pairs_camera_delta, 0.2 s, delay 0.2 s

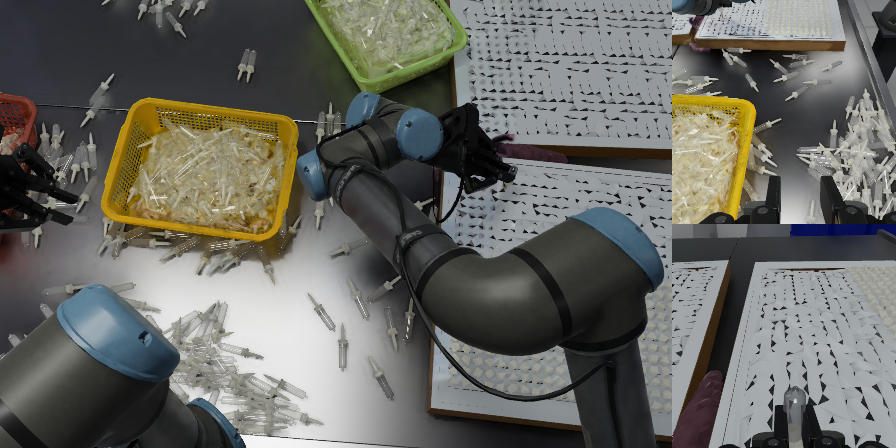R 309 -91 1336, 87 29 39, -11 90 -42, 12. L -391 -23 1066, 72 35 60, -8 90 -43, 29. Camera 1273, 0 -43 -90

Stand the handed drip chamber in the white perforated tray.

R: position x=+0 y=+7 z=+14 rotation rx=-0.2 ry=+0.1 rz=-0.1 grip=-12 | L: position x=+0 y=+0 z=+0 rotation rx=+0.0 ry=+0.1 rz=+0.0 grip=+1
